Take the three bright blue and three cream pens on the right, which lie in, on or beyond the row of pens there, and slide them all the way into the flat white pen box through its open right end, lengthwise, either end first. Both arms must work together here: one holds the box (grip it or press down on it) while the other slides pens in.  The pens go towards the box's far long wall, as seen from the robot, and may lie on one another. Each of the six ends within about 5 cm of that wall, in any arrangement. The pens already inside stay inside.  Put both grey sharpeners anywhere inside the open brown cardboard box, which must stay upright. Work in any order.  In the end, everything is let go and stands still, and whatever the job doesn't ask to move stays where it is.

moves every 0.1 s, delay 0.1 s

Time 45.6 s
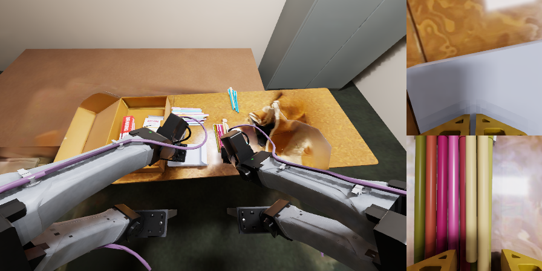C562 R526639305495583556600501508027 L471634298506596527599498485000

R499499501500500501495 L494511494497499503500
R499499501500500501492 L494511494497499503500
R499499501500500501492 L494511494497499503500
R498499501500500501492 L494511494497499503500
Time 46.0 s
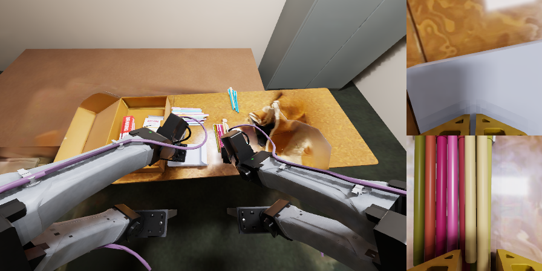C562 R526639305495583556600501507018 L471634298506596527599498485000

R498499500500500501493 L494511494497499503500
R498499500500500500493 L494511494497499503500
R499500499500500500495 L494511494497499503500
R499500499500500500506 L494511494497499503500
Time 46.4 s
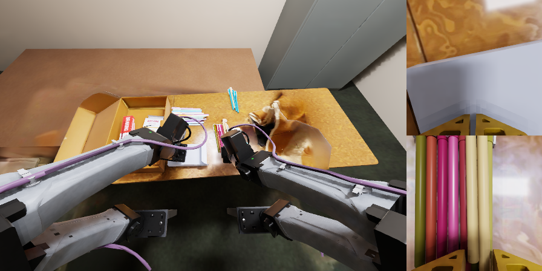C562 R526639306495582557600501507015 L471634298506596527599498485000

R499494499502500502500 L494511494497499503500
R499486499505500504500 L494511494497499503500
R500479499508500505500 L494511494497499503500
R500476498509500506500 L494511494497499503500
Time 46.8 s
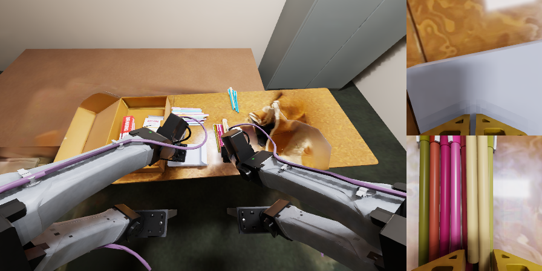C562 R525636307494580559600503507015 L471634298506596527599498485000

R502487495505500504500 L494511494497499503500
R505501492 L494511494497499503500
R506510489 L494511494497499503500
R506511489497500499500 L494511494497499503500
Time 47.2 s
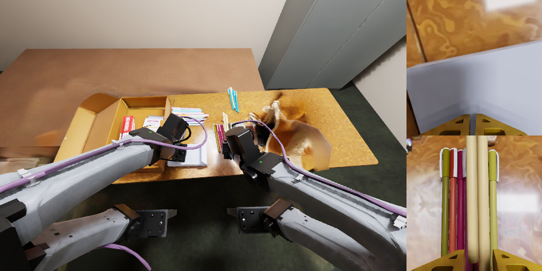C562 R524629309489574566599508508015 L471634298506596527599498485000

R506511489497500499500 L494511494497499503500
R505510490497500499500 L494511494497499503500
R504507492 L494511494497499503500
R502503496 L494511494497499503500
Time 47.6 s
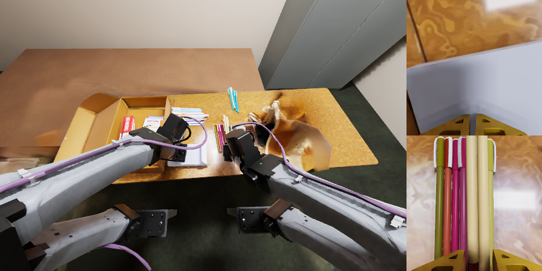C562 R525631307490576564599507508015 L471634298506596527599498485000

R501501497 L494511494497499503500
R500501498 L494511494497499503500
R500501498 L494511494497499503500
R500502498 L494511494497499503500
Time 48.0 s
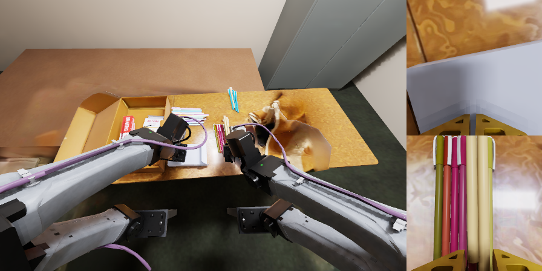C562 R526631306490576564599507508015 L471634298506596527599498485000

R500502499 L494511494497499503500
R500501499 L494511494497499503500
L494511494497499503500
R507498500503492498500 L494511494497499503500
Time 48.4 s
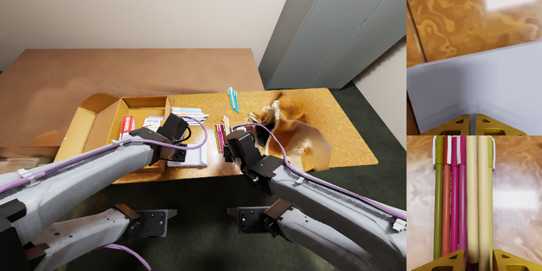C562 R526631306490576564599507508015 L471634298506596527599498485000

R514495501506484498500 L494511494497499503500
R519492502509478497500 L494511494497499503500
R514487507512473497500 L494511494497499503500
R504487508511468497500 L494511494497499503500
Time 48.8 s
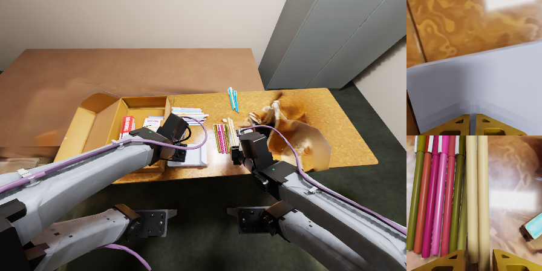C562 R533632304486576564599506515015 L471634298506596527599498485000

R498489508509465497500 L494511494497499503500
R493491506507463497500 L494511494497499503500
R491492505505462497500 L494511494497499503500
R490492505503462496500 L494511494497499503500
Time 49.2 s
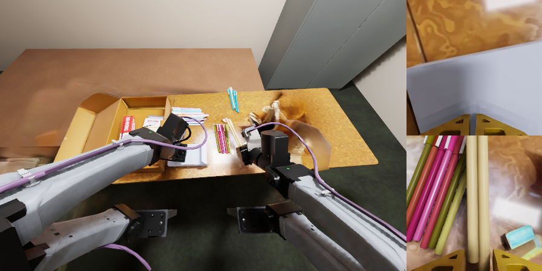C562 R537632305474574562593504535015 L471634298506596527599498485000

R491489506503462497500 L494511494497499503500
R492488507504463497500 L494511494497499503500
R494491504503464498500 L494511494497499503500
R494494501502464498500 L494511494497499503500
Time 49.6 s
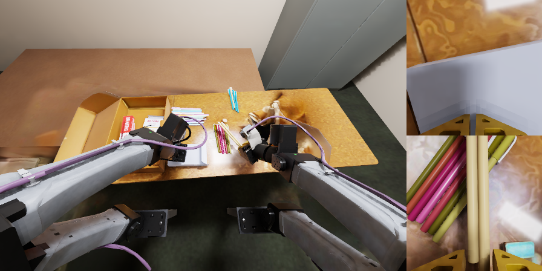C562 R538632306458576549577501564015 L471634298506596527599498485000

R496495499501464498500 L494511494497499503500
R496495499501465498500 L494511494497499503500
R497496497500465498500 L494511494497499503500
R498497496499466499500 L494511494497499503500
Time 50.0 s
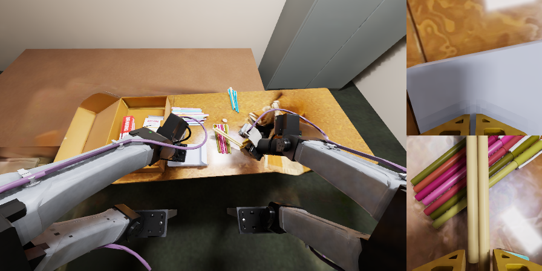C562 R539632307450579535557500582015 L471634298506596527599498485000

R499498495498466499500 L494511494497499503500
R499499493497467500500 L494511494497499503500
R499499491497467500500 L494511494497499503500
R500499490496468501500 L494511494497499503500
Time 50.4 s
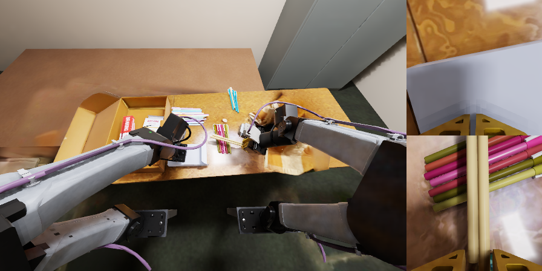C562 R540633308446582517527498596015 L471634298506596527599498485000

R501499490495468500500 L494511494497499503500
R501499490495477501500 L494511494497499503500
R501499488496485501500 L494511494497499503500
R499502486495492500500 L494511494497499503500
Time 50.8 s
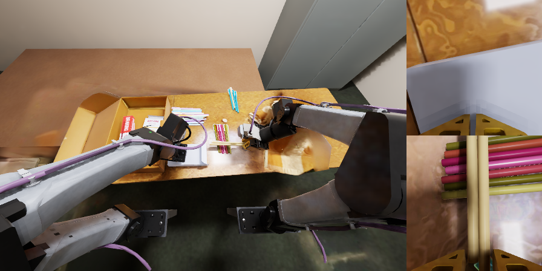C562 R541633309444583502502499600015 L471634298506596527599498485000

R498505489495495498500 L494511494497499503500
R497506491495497498500 L494511494497499503500
R497509491495498497500 L494511494497499503500
R495510491496498497500 L494511494497499503500
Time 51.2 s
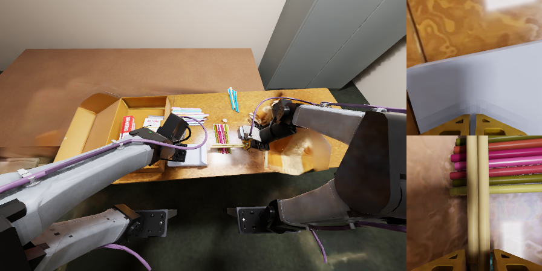C562 R541633308446584500499499600015 L471634298506596527599498485000

R495512491496499497500 L494511494497499503500
R496509493496499498500 L494511494497499503500
R497506496497499499500 L494511494497499503500
R498504496 L494511494497499503500
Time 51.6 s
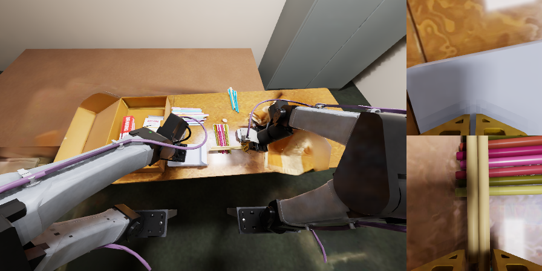C562 R540635306448585498497500600015 L471634298506596527599498485000

R498504496 L494511494497499503500
R497504495497499500500 L494511494497499503500
R497503495497499500500 L494511494497499503500
R498503495497500500500 L494511494497499503500
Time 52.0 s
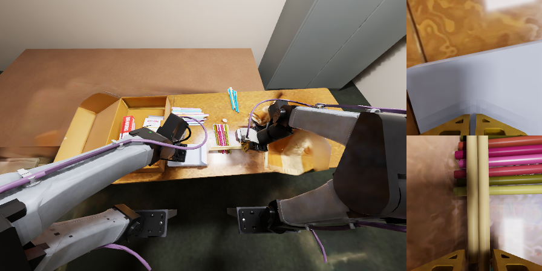C562 R540635306449586499497500600015 L471634298506596527599498485000

R499503496 L494511494497499503500
R499503496 L494511494497499503500
R499503496 L494511494497499503500
R499502496 L494511494497499503500
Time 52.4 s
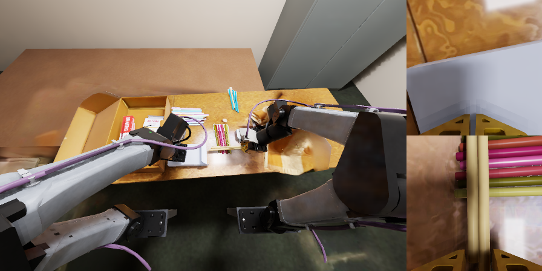C562 R540636306449586498497501600015 L471634298506596527599498485000

R500501498 L494511494497499503500
L494511494497499503500
L494511494497499503500
L494511494497499503500
L494511494497499503500
R491499501500501501500 L494511494497499503500
R482498502501502502500 L494511494497499503500
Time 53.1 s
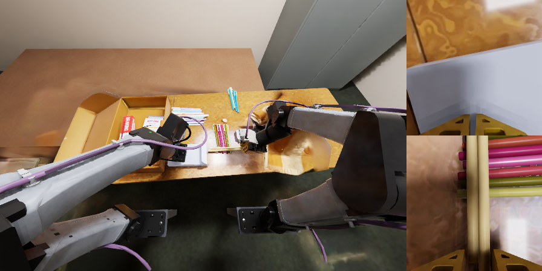C562 R540636306449586497497502600015 L471634298506596527599498485000

R476498502 L494511494497499503500
R475497505503502501500 L494511494497499503500
R474495510505504500500 L494511494497499503500
R473494512506504499500 L494511494497499503500
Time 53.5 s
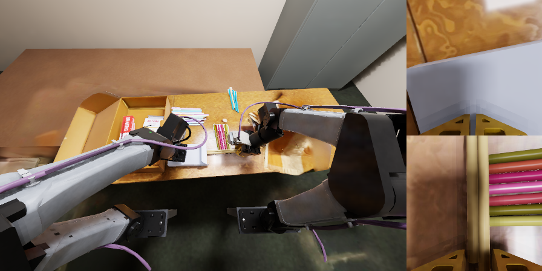C562 R533638303449586492497507600015 L471634298506596527599498485000

R470493513507505499500 L494511494497499503500
R468492515507505499500 L494511494497499503500
R467493518507506500500 L494511494497499503500
R466494521507506501500 L494511494497499503500
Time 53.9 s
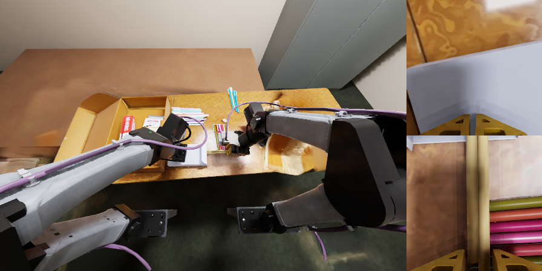C562 R523638302450586492498508600015 L471634298506596527599498485000

R477493521507505501500 L494511494497499503500
R478493520507504504500 L494511494497499503500
R478493520507504505500 L494511494497499503500
R476493519507502506500 L494511494497499503500
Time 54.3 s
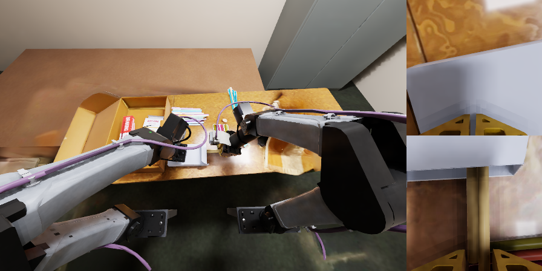C562 R516638303451587493500508600015 L471634298506596527599498485000

R476495516506501506500 L494511494497499503500
R478496515505501507500 L494511494497499503500
R480496515505501507500 L494511494497499503500
R482495514505501507500 L494511494497499503500
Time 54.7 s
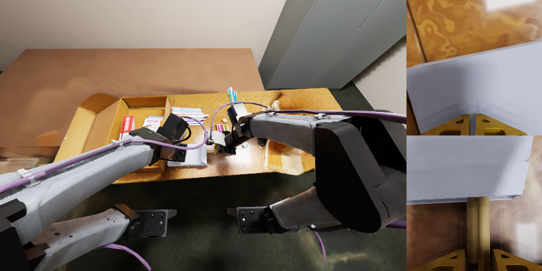C562 R511639303449586494501508600015 L471634298506596527599498485000

R482495513506500506500 L494511494497499503500
R482495512506499506500 L494511494497499503500
R482496511506498505500 L494511494497499503500
R484496511505498505500 L494511494497499503500
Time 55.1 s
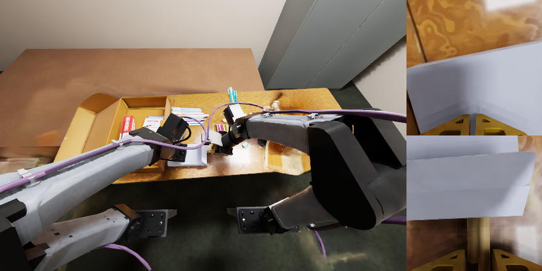C562 R508640303448585494501508600015 L471634298506596527599498485000

R487495511505498505500 L494511494497499503500
R489494512505499505500 L494511494497499503500
R490494512505499505500 L494511494497499503500
R490494512505499505500 L494511494497499503500
R490494512505499505500 L494511494497499503500
R490494512505499505500 L494511494497499503500
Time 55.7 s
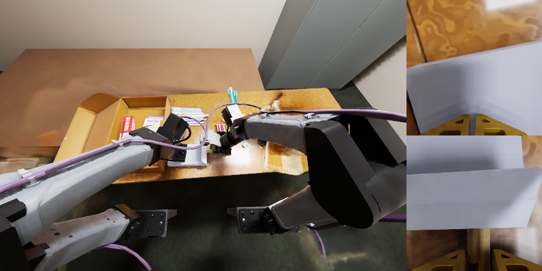C562 R506640303448585494500507600015 L471634298506596527599498485000

R491494511505499504500 L494511494497499503500
R493494510504500503500 L494511494497499503500
R495494508503500502500 L494511494497499503500
R497495506 L494511494497499503500
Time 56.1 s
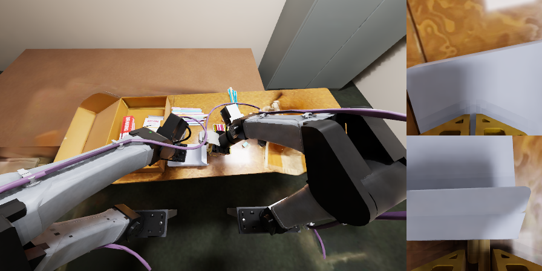C562 R505640304446584495499505600015 L471634298506596527599498485000

R498496503 L494511494497499503500
R500498501 L494511494497499503500
L494511494497499503500
L494511494497499503500
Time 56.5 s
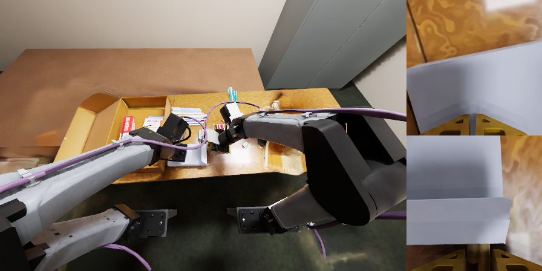C562 R504639306445584497499503600015 L471634298506596527599498485000

L494511494497499503500
L494511494497499503500
L494511494497499503500
R501499499500500500514 L494511494497499503500
R501499499500500500512 L494511494497499503500
R501500499500500500507 L494511494497499503500
L494511494497499503500
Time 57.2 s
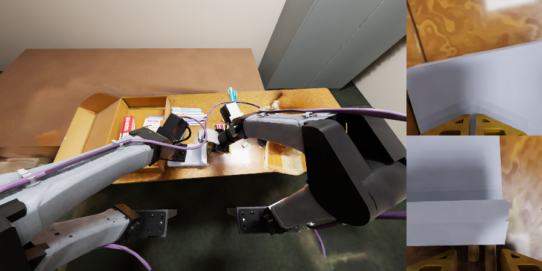C562 R504639306445583497499503600027 L471634298506596527599498485000

L494511494497499503500
L494511494497499503500
R507499499500502500500 L494511494497499503500
R513499500500504500500 L494511494497499503500
R513499499500504500500 L494511494497499503500
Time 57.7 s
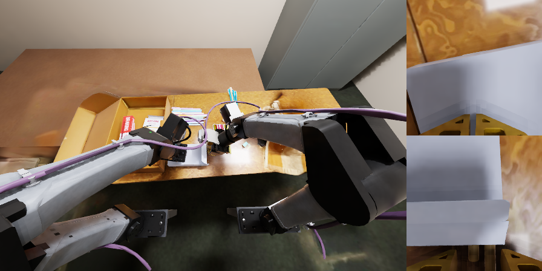C562 R504639306445583497499503600027 L471634298506596527599498485000

R515500499500505500500 L494511494497499503500
R514501496500504499500 L494511494497499503500
R514502495499504499500 L494511494497499503500
R512504495498503499500 L494511494497499503500
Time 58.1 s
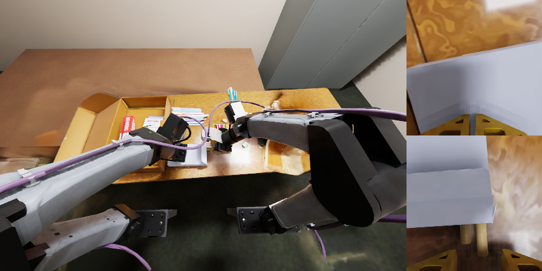C562 R507639307444583499504503600027 L471634298506596527599498485000

R510507495497503499500 L494511494497499503500
R509510493495502498500 L494511494497499503500
R507510493495501498500 L494511494497499503500
R506509493496501498500 L494511494497499503500
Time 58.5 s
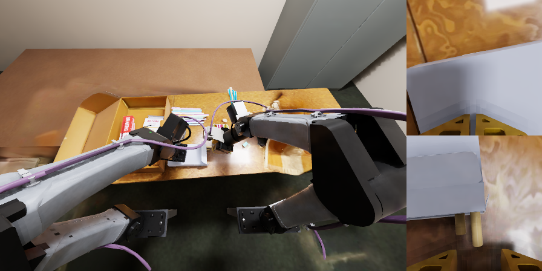C562 R509639308444583501506503600027 L471634298506596527599498485000

R505508493497501499500 L494511494497499503500
R505508493 L494511494497499503500
R505508493 L494511494497499503500
R505508493497500499495 L494511494497499503500
R504507493498500499495 L494511494497499503500
R503506494498500499492 L494511494497499503500
R502505496499500499492 L494511494497499503500
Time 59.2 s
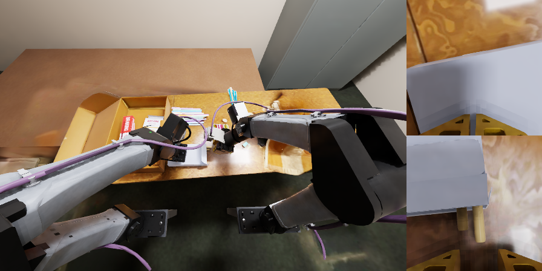C562 R509640307445583500506505600021 L471634298506596527599498485000

R501502499500500500492 L494511494497499503500
R500501500500500500493 L494511494497499503500
R500501500500500500494 L494511494497499503500
L494511494497499503500
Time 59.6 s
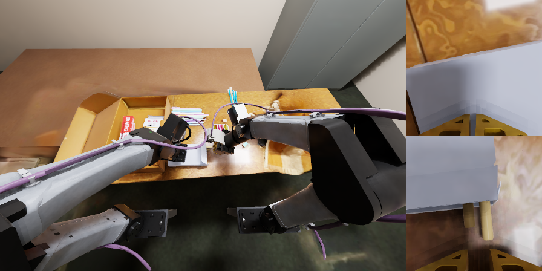C562 R510641306445584499507506600009 L471634298506596527599498485000

L494511494497499503500
L494511494497499503500
L494511494497499503500
L494511494497499503500
L494511494497499503500
L494511494497499503500
L494511494497499503500
R495502501500498500500 L494511494497499503500
R491503501500497499500 L494511494497499503500
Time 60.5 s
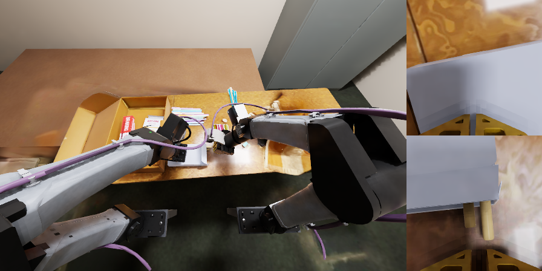C562 R510641306445584498507506600006 L471634298506596527599498485000

R487503501500496499500 L494511494497499503500
R486501502501495498500 L494511494497499503500
R484501502501494498500 L494511494497499503500
R483501502502494498500 L494511494497499503500
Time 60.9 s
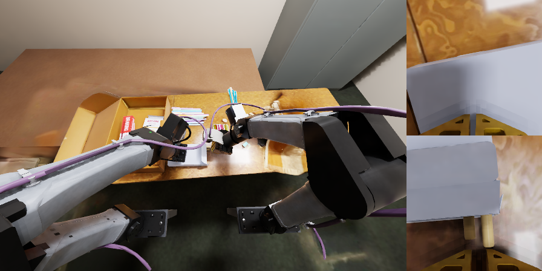C562 R507641306443582497504506600006 L471634298506596527599498485000

R484501501502494498500 L494511494497499503500
R484501501502494497500 L494511494497499503500
R483501502502494497500 L494511494497499503500
R483501502502494497500 L494511494497499503500
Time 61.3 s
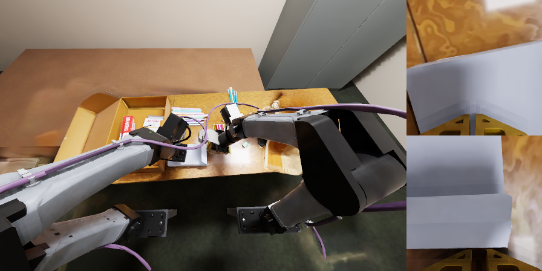C562 R503641306443582494499506600006 L471634298506596527599498485000

R489501502502496497500 L494511494497499503500
R492500501502497497500 L495511493497499503500
R492500501502497498500 L495511493497499502500
R492500500502497498500 L495511493497499502500
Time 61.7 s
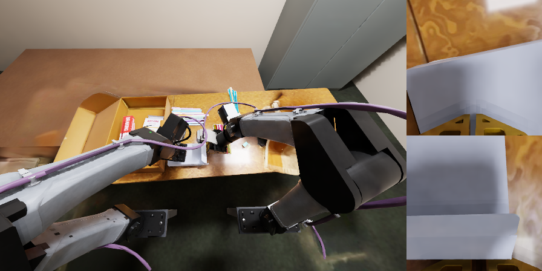C562 R502641306444582494497506600006 L471634298506596528599498485000

R493500501502497498500 L495511492496499502500
R493500500502497498500 L495511493496499502500
R501498501502500498500 L495511493497499502500
R507496502502502498500 L495511493497499502500
R512494502502504498500 L495511493496499502500
R512494502503504498500 L495511492496499502500
R514493502503504499500 L495511492496499502500
R516491504503505499500 L495511493496499502500
R517491505504506499500 L495511493496499502500
R516490505504505499500 L495511492496499502500
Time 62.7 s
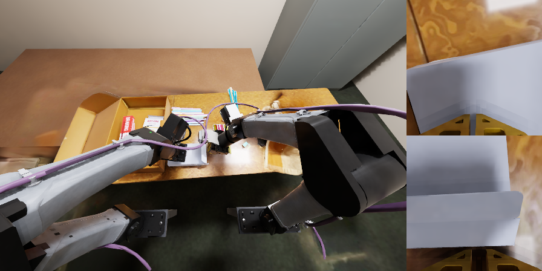C562 R504641306443582495500506600006 L471634298506596528599498485000

R515489505504505499500 L495511492496499502500
R514488507505505499500 L495511493497499502500
R513487507505505499500 L495511493497499502500
R510488506505504499500 L495511493496499502500
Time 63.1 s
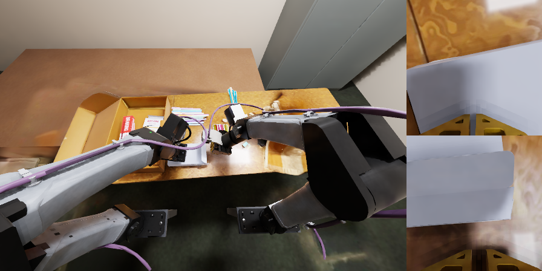C562 R507641306443582497503506600006 L471634298506596528599498485000

R508489506504503499500 L495511493496499502500
R507491505504502498500 L495511493496499502500
R507491505504502498500 L495511492497499502500
R507491505504502498500 L495511492497499502500
R506491505504502499500 L495511493496499502500
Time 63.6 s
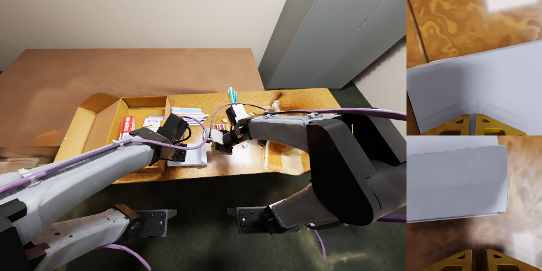C562 R508640306443582499504505600006 L471634298506596528599498485000

R505492503503502499500 L495511493496499502500
R504496501 L495511492496499502500
R503500499 L495511492497499502500
R502502498 L495511492496499502500
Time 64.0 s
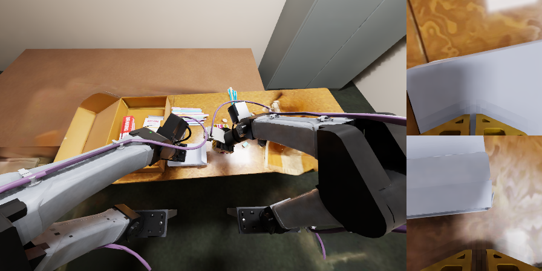C562 R509637308444583503506501600006 L471634298506596528599498485000

R501502498 L495511493496499502500
R500501498 L495511493496499502500
L495511493497499502500
L495511492496499502500
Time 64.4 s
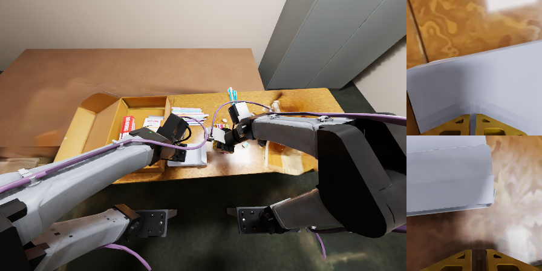C562 R509638307444583502506501600006 L471634298506596528599498485000

L495511492496499502500
L495511492496499502500
R512484510499507501500 L495511492496499502500
R524468520499514501500 L495511493496499502500
R529462530500521502519 L495511493497499502500
R526461538502524502519 L495511493497499502500
R519473536502525502511 L495511492496499502500
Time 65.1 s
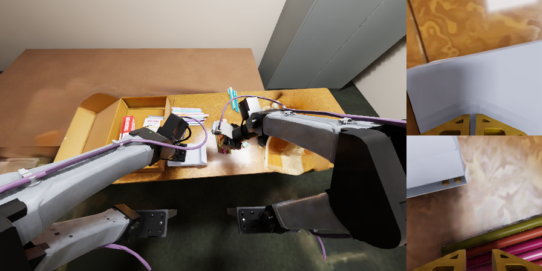C562 R517632312445583509521503598019 L471634298506596528599498485000

R516485533500526501500 L495511492496499502500
R514491535501527501500 L495511492496499502500
R514491539504528501500 L495511493496499502500
R515491545506528501500 L495511493497499502500
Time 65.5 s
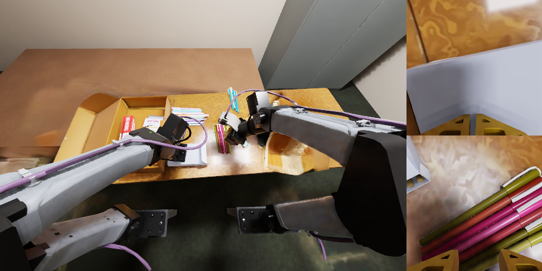C562 R522630316448584517541507591025 L471634298506596528599498485000

R516492546507529501500 L495511493497499502500
R517493547507529501500 L495511493496499502500
R517495547507530501500 L495511492496499502500
R517497548506530500500 L495511493497499502500
